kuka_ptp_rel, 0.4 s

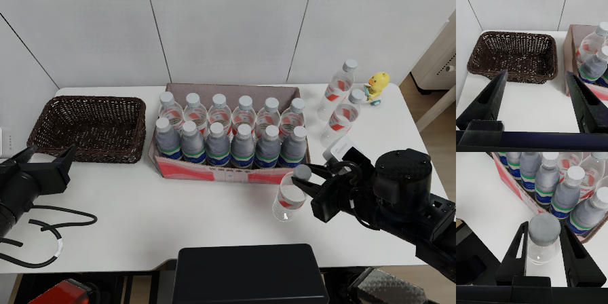R joints 38 66 -64 30 6 0, 190 -154 255, 63 58 -52, 67 -74 -1, 32. L joints -22 64 -73 38 19 -10, 231 294 298, 91 -2 -42, -2 -100 0, 65. Camera -16 -10 708, 49 -1 -87, -3 -100 0

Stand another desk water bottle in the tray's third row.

R: PTP_REL {A1 -16.33, A2 13.20, A3 -34.03, A4 28.94, A5 5.26, A6 -6.39}
R: GRIP(0.0)
L: GRIP(66.4)
